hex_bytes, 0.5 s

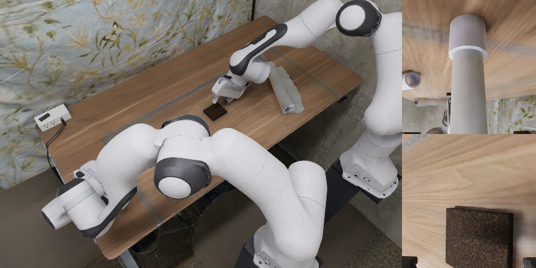R 96 983 897, -49 77 -41, 59 64 49, 78. L -289 937 512, 55 34 76, -81 0 59, 65. Camera 1035, 0 81 59, 100 0 0

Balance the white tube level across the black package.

7EA8037F97FC7F97F60007F48017FF7F18007FAFFF
